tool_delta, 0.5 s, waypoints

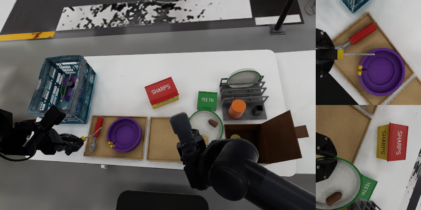R 4 707 197, -3 82 57, 96 -15 26, 5. L -443 721 184, 22 96 15, 70 -5 -71, 20. Camera 858, -15 90 41, 99 16 0

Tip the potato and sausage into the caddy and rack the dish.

R497547501492504517495 L531452466503504489480
